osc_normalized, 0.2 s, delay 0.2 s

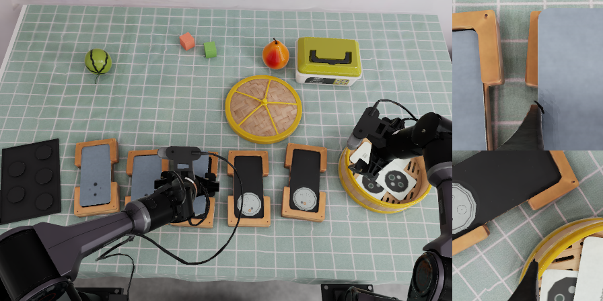R 329 -328 141, 26 20 -95, 82 -56 11, 89. L 291 74 65, 50 -4 -87, -5 -100 1, 73. Camera 9 -4 872, 40 -1 -91, -1 -100 1

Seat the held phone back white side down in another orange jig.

[-0.012, -0.131, -0.066, -0.062, 0.066, -0.080, -0.81, -0.009, -0.009, -0.029, 0.000, 0.000, 0.000, -0.25]
